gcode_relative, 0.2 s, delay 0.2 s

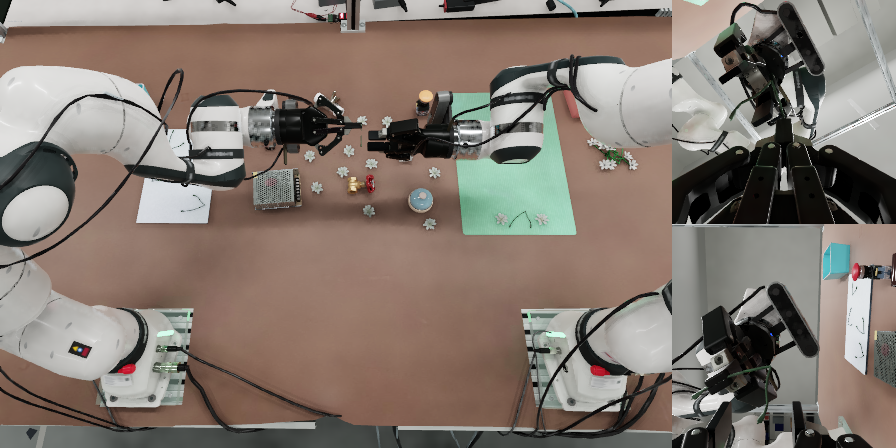R 410 -34 248, 1 100 0, 0 0 -100, 46. L 428 2 284, 0 -100 1, 85 0 52, 3. Camera -53 25 1032, 33 3 -94, 0 -100 -3

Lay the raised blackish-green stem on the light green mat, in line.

T1 G91 G1 X-0.3 Y0.0 Z0.1 A0.0 B0.0 C0.0 S46.4
T2 G91 G1 X-0.1 Y0.0 Z-0.3 A0.0 B0.0 C0.0 S0.0
